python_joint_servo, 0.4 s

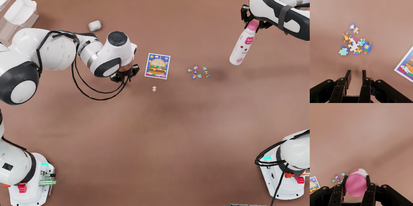R joints 8 -6 6 -124 2 118 40, 495 -394 281, 1 0 -100, -45 -89 -1, 41. L joints -31 26 -16 -125 12 149 -76, 393 129 36, 0 1 -100, 37 -93 -1, 24. Camera -187 17 1302, 34 -1 -94, -3 -100 0
right.servo_j([0.138, -0.099, 0.097, -2.167, 0.032, 2.063, 0.706])
right.gripper.move(0.041)
left.servo_j([-0.535, 0.458, -0.274, -2.175, 0.207, 2.600, -1.321])
left.gripper.move(0.024)

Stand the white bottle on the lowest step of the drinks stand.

right.servo_j([-0.012, -0.223, -0.023, -2.298, -0.007, 2.076, 0.812])
right.gripper.move(0.001)
